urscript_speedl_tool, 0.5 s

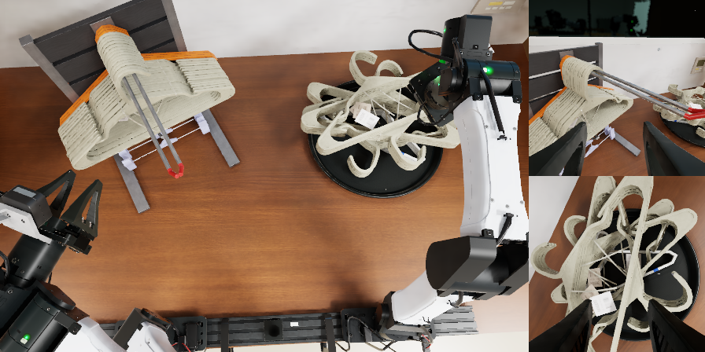R 325 628 413, 18 87 46, 54 31 -78, 45. L -276 505 187, 35 6 94, 94 -6 -34, 46. Camera 900, -1 93 36, 100 1 0

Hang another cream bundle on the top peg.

speedl(in_tool([0.023, 0.018, 0.000, -0.05, -0.09, 0.15]), a=5) # right
rq_move(132) # right
speedl(in_tool([0.000, 0.000, 0.000, 0.00, 0.00, 0.00]), a=5) # left
rq_move(131) # left
